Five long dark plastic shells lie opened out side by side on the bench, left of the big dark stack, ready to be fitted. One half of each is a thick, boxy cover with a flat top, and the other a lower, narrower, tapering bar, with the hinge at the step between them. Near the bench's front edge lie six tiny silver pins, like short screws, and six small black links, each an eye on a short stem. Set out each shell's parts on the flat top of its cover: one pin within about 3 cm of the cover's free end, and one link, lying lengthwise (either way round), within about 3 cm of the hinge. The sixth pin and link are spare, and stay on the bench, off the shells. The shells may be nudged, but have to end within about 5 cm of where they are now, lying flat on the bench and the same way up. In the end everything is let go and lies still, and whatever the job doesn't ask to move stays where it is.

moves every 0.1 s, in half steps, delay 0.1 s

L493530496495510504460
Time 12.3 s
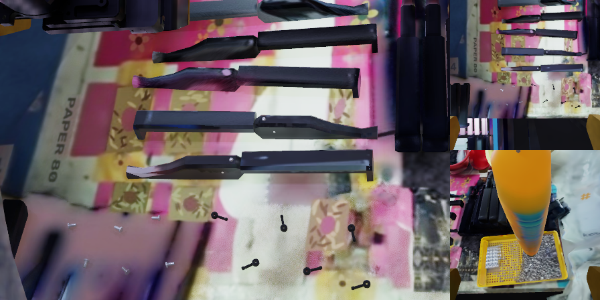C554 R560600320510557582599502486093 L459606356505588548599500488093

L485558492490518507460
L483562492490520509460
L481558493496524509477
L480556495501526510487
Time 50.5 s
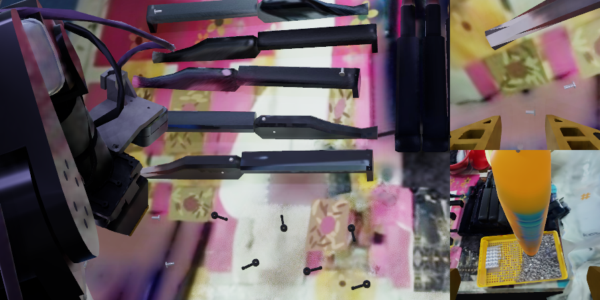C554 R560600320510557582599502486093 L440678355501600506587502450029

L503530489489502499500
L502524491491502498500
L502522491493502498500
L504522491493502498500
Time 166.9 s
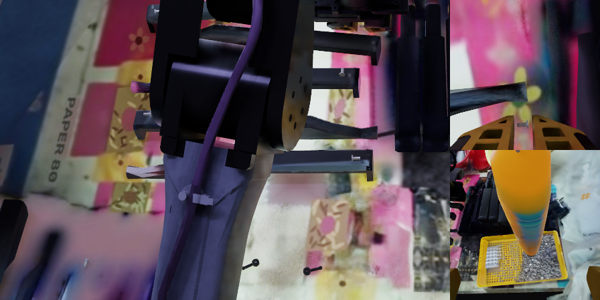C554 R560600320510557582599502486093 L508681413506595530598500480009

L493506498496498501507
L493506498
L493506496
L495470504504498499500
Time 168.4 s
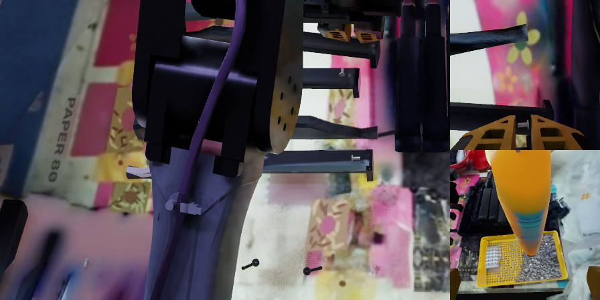C554 R560600320510557582599502486093 L505674403504598519597501477007

L502448487501508496500
L501454489499508496500
L501460489495508495500
L503464489493508496507
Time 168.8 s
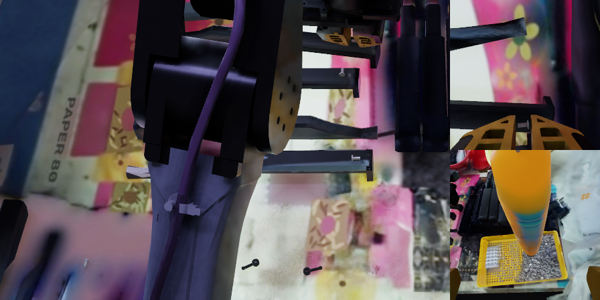C554 R560600320510557582599502486093 L505674402504598518597501475007

L502462491495506495500
L503464497499506496500
L504462499501504496500
L504462499
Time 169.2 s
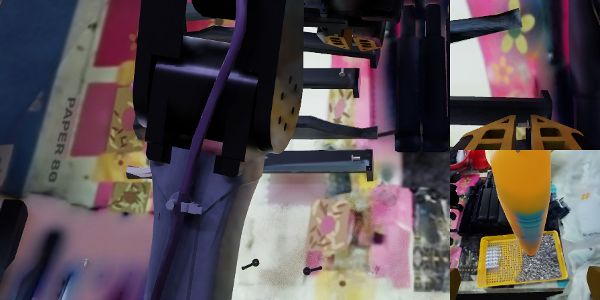C554 R560600320510557582599502486093 L505674401504599516596500473007

L504462499
L502462499
L504464501
L503470503
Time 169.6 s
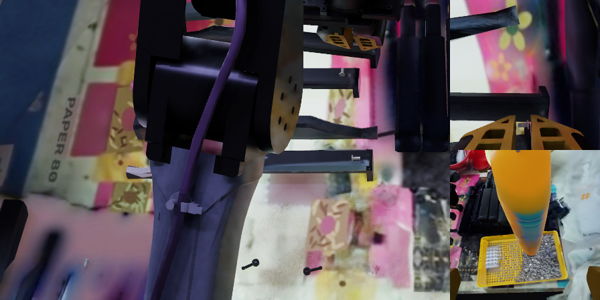C554 R560600320510557582599502486093 L505672400505599514596499472007

L502478501
L501482502
L501482504
L501482504
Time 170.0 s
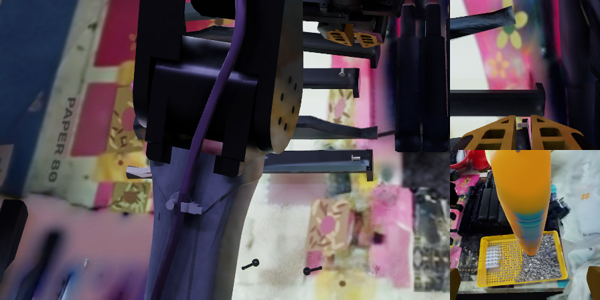C554 R560600320510557582599502486093 L505672400506599514596499471007

L501482504
L501484504
L501484504
L501486504
L501492504
hold
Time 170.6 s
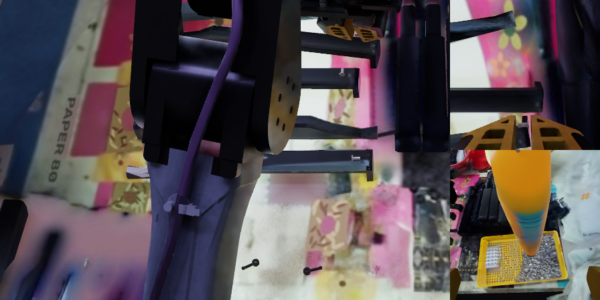C554 R560600320510557582599502486093 L506669400506599515596498471007

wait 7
L498504501
L500504500
L501518504497502503500
L505532509495504504500
L502540506491504505500
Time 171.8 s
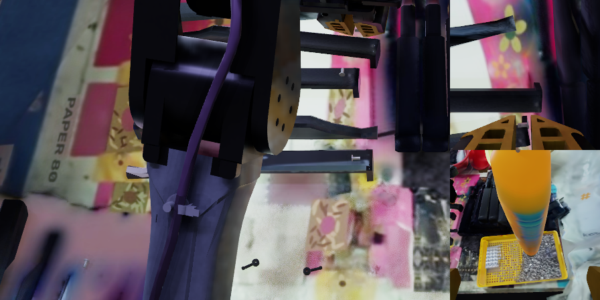C554 R560600320510557582599502486093 L506667402507598518596498471007

L496560495485504506500
L491568482482502509500
L491560477482502509500
L493548481485502506500
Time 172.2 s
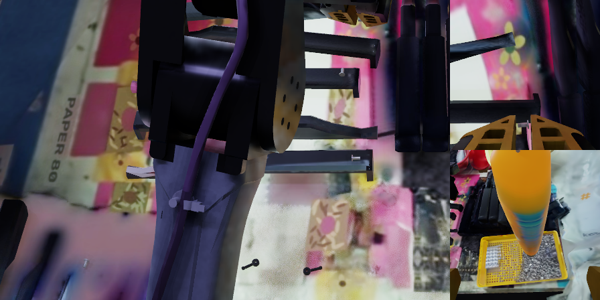C554 R560600320510557582599502486093 L507669403507598518596498470007

L491546484487502506500
L492546486487502506500
L494546485487502506500
L494542487489502505500
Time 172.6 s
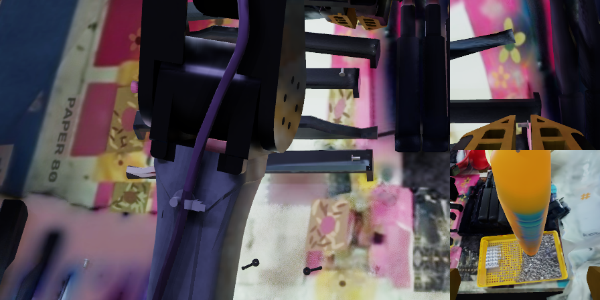C554 R560600320510557582599502486093 L507671403506599516595499470007

L495528489493500504500
L496510495497500503514
L497502497498500501513
L497502497498500501508
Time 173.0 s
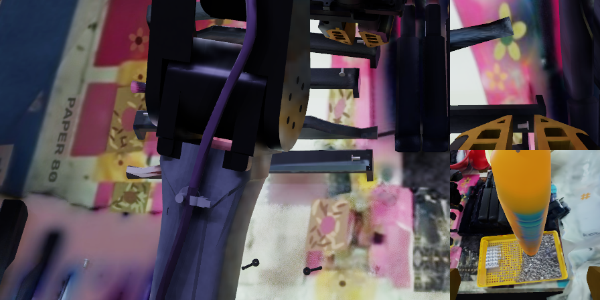C554 R560600320510557582599502486093 L506674402505599512595499470019

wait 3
L499474498504500499500
L499444498506500498500
L492426473506516498511
L486406450506530500511
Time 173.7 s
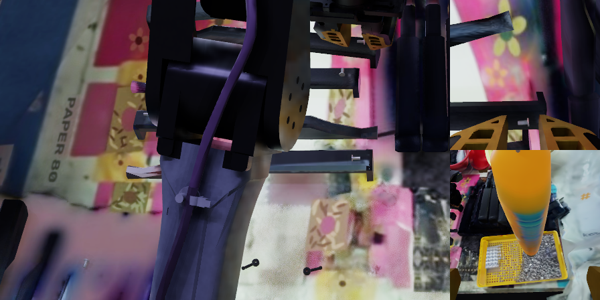C554 R560600320510557582599502486093 L506674400505599511595499469021

L480404429508538500506
L480410423512540499500
L479428425514538498500
L492450459515528496500
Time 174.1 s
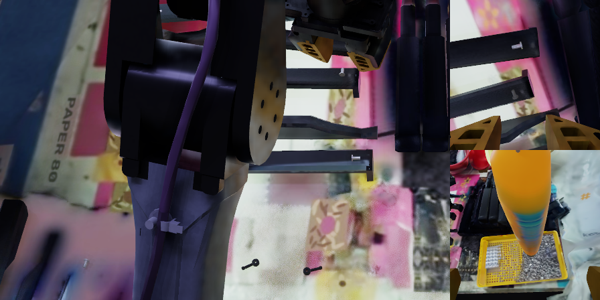C554 R560600320510557582599502486093 L500666386503600506589500454029

L496462466517528495500
L497470459519530495500
L490470436517534495500
L499462461519526495500
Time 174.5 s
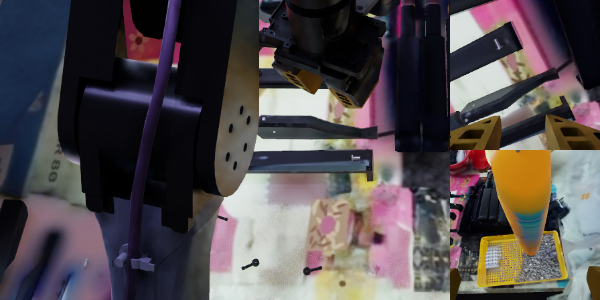C554 R560600320510557582599502486093 L496666375503600504582500443029

L501464468521528492500
L499474461519530493500
L490486436515534496500
L496480457515526496500
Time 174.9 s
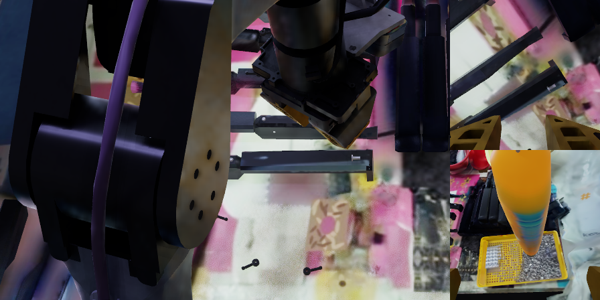C554 R560600320510557582599502486093 L493665364503600504573500432029

L500484465519528493500
L497492461519530493500
L490502443515534496500
L492508444515538496500
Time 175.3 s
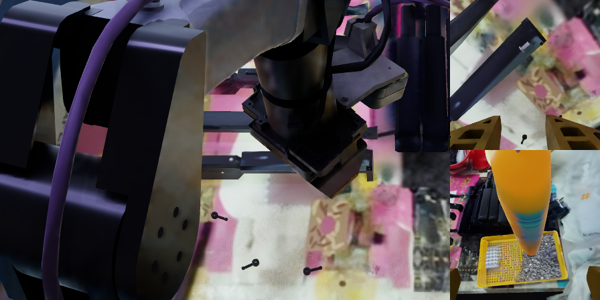C554 R560600320510557582599502486093 L489668351504600503562500421029

L498510457517540495500
L499512469517536495500
L505502490517526493500
L506500500517526493500
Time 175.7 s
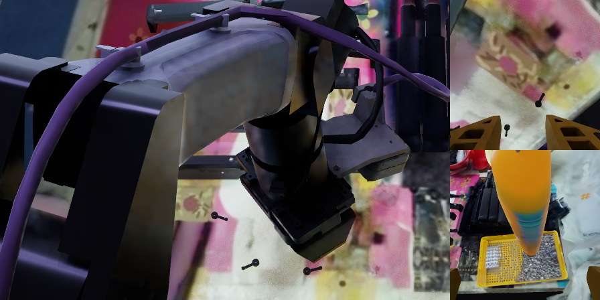C554 R560600320510557582599502486093 L486672342503600502548500412029

L508502506517526493500
L506504500515526496500
L508504498515524496500
L509498504515520494500
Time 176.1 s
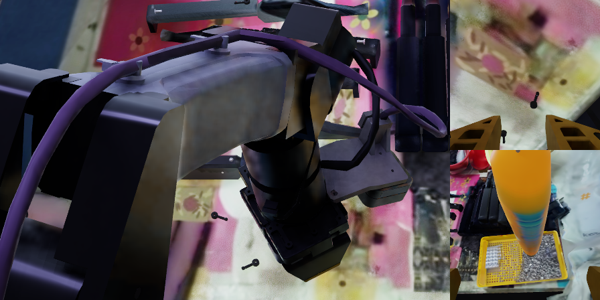C554 R560600320510557582599502486093 L486675340504600502539500408029

L509498508515522496500
L509498510515526496500
L507502509513530496500
L506502507513528496500
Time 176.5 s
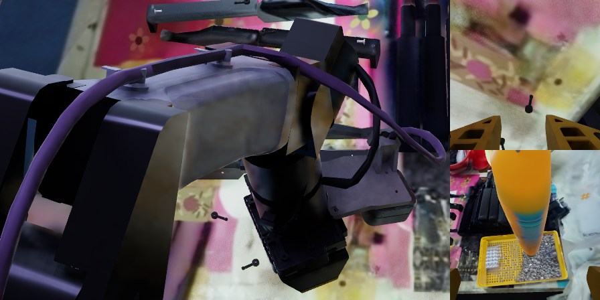C554 R560600320510557582599502486093 L485677339504600502529501404029

L507496510513520496500
L507492510512512497500
L508490512512506497500
L507490510511504495500
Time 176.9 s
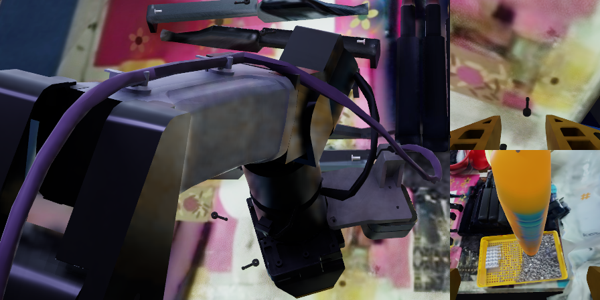C554 R560600320510557582599502486093 L485678339505600503520502402029

L507490510511502495500
L507490509510502497500
L506490507508502498500
L504494505
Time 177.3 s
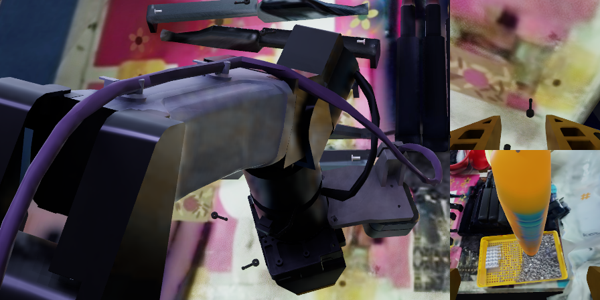C554 R560600320510557582599502486093 L486677340506600507518505402029

hold
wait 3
L494516493495498504500
L488532489490498507500
L488536487486498508500
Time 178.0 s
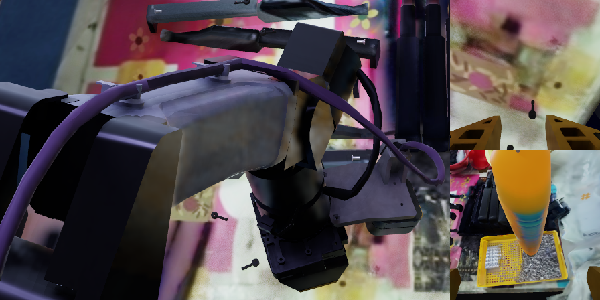C554 R560600320510557582599502486093 L486678340506600507518506402029

L490538486486498508500
L493530490487500506500
L494520493491500505500
L495516495493498504500
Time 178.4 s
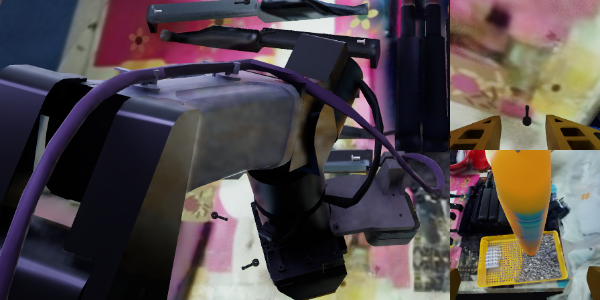C554 R560600320510557582599502486093 L485680339504600503518502402029

L496514495495498504500
L496514495495498504500
L496514495492498502500
L496512495494498502500
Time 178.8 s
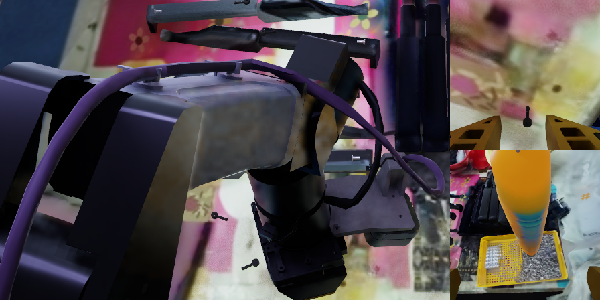C554 R560600320510557582599502486093 L485681339504600503518502402029

L496510495
L498510494495500504477
L498510494495500504477
L498510499497500503488
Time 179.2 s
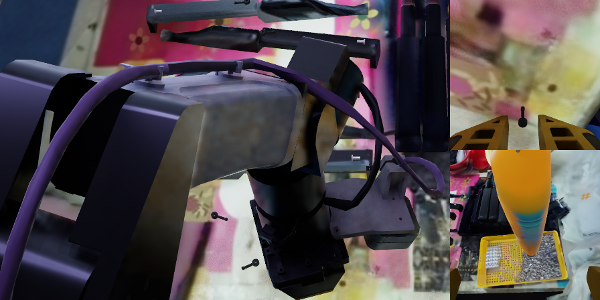C554 R560600320510557582599502486093 L485681337503600501518500402006

L497508503
L499508502
L499508502
L499482502499500502507
L499456502
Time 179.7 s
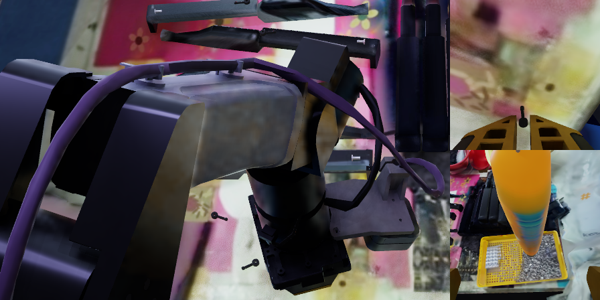C554 R560600320510557582599502486093 L485681337503600501518500402006

L486438531501506502500
L475424559500512500500
L466430576502516499500
L459448574497518503500
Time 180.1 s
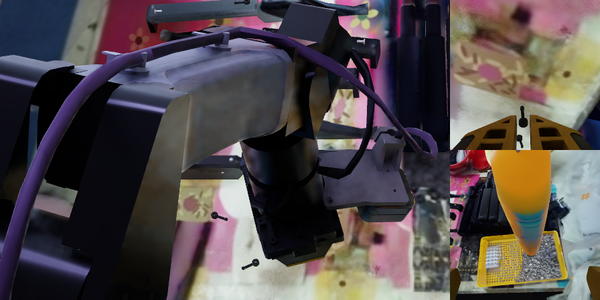C554 R560600320510557582599502486093 L483672347504600505516504401006

L457468560491520505500
L470480533488518503500
L469478538492516502500
L468476547492518502500
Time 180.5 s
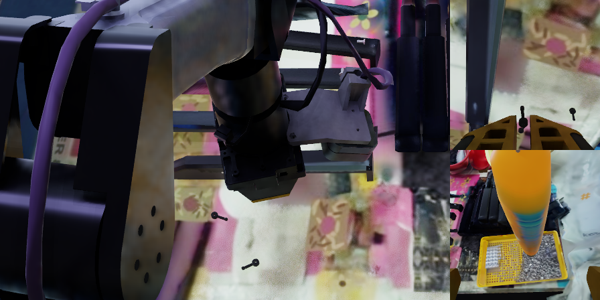C554 R560600320510557582599502486093 L478670356503600503510503401006

L463476567494518502500
L470480548496514501500
L472484541494516502500
L473486537492518500500
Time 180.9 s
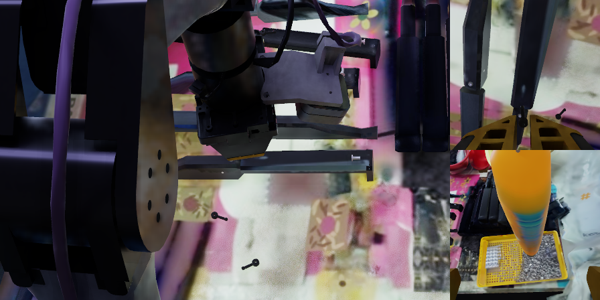C554 R560600320510557582599502486093 L473668367502600503504503400006

L471488546494516500500
L477490529494512500500
L482492518494512500500
L487494514492512500500
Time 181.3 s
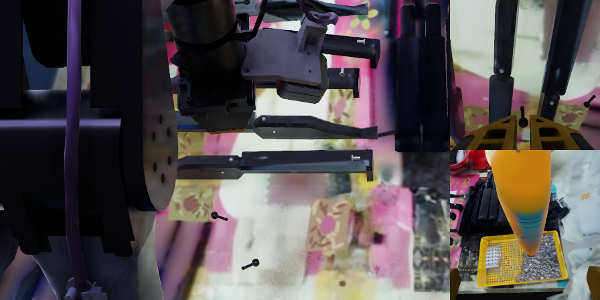C554 R560600320510557582599502486093 L469668374502600503497503400006

L487494518494512500500
L484496517494510500500
L485494513494508500500
L488496510494510500500
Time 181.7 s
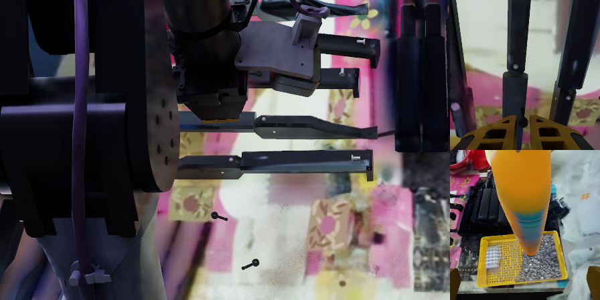C554 R560600320510557582599502486093 L467668378502600502492502400006

L490500507494512500500
L489502505494512500500
L489502505494512500500
L490498503496508499500
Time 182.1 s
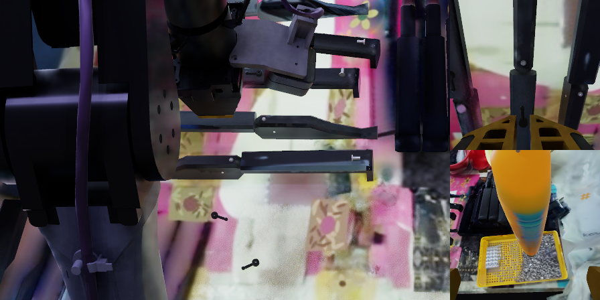C554 R560600320510557582599502486093 L466670380502600501487502401006

L494494500496504499500
L495492497
L496492499
L496492499
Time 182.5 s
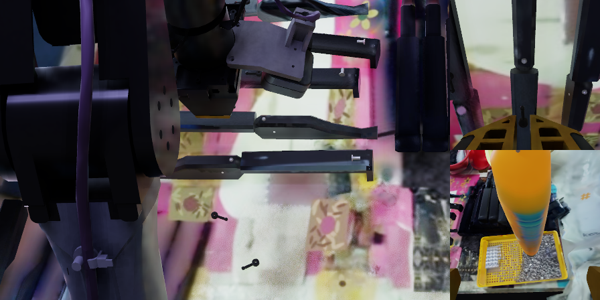C554 R560600320510557582599502486093 L466670380502600501485501401006

L496492499
L497494497
L498496492
L500500494
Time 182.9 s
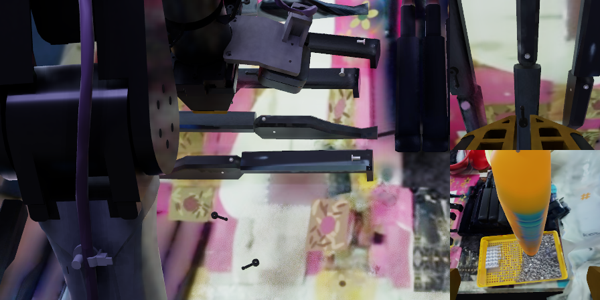C554 R560600320510557582599502486093 L465669381502600501485501401006

L501500496
hold
hold
hold
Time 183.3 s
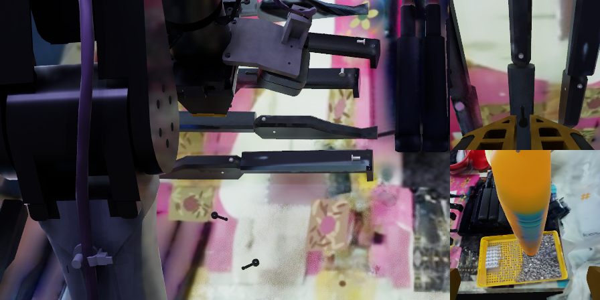C554 R560600320510557582599502486093 L465669380502600499485499401006

hold
L516514499502504499500
L532528497502508499500
L530534498502508499500
L524538497
L518532499
L513524501
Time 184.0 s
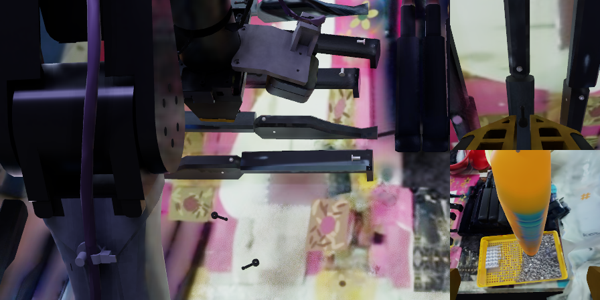C554 R560600320510557582599502486093 L467672380502600498483499401006

L511518501
L512516499
L512516497
L512516497
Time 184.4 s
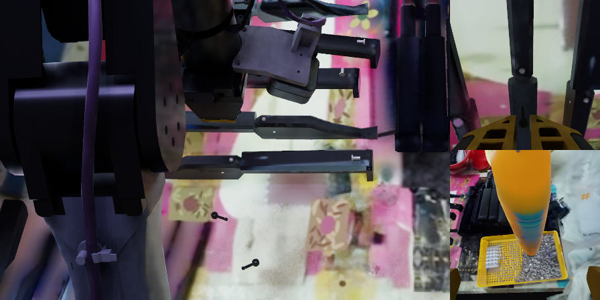C554 R560600320510557582599502486093 L467673380502600499483499401006

L510514497
L507506502
L503502503502500499514
L501500502500498500514
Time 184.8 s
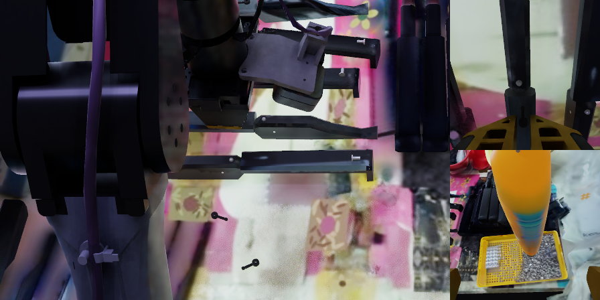C554 R560600320510557582599502486093 L468674380502600500482500402010

L500500500500498500509
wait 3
L501472498
L501444498
L502424472499486498512
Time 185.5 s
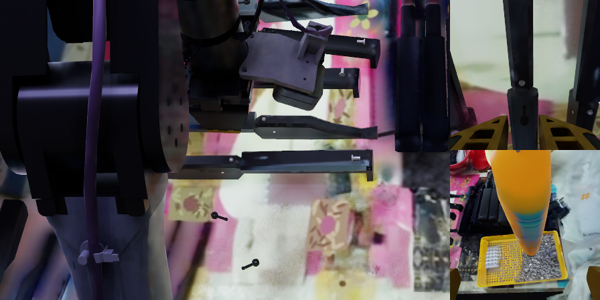C554 R560600320510557582599502486093 L468674380502600499482500402018

L505408451503474497512
L507422421505468496506
L507438402507466496500
L508462398505466495500
